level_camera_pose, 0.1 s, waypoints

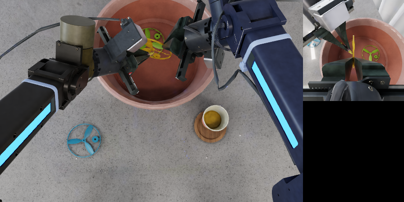R 31 567 255, -60 79 16, 29 3 96, 3. L -17 604 246, 74 58 35, -46 5 89, 8. Camera 771, 0 97 22, 100 0 0
R508642314440579516529503596003 L496651311574558535454505589008

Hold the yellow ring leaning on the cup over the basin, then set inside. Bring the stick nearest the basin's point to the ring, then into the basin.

R510645316449584519530497595000 L495655312573558536454504589000
